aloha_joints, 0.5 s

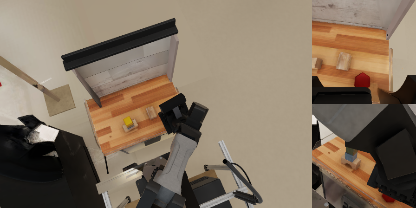R joints -48 69 32 -27 -33 -50, 205 -131 62, 65 10 -75, 16 -99 1, 60. Camera 56 1 975, 25 -9 -96, -36 -93 0
[-0.836, 1.210, 0.561, -0.472, -0.574, -0.865, 0.81]

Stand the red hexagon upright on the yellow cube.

[-0.729, 1.376, 0.505, -0.224, -0.515, -0.748, 0.80]
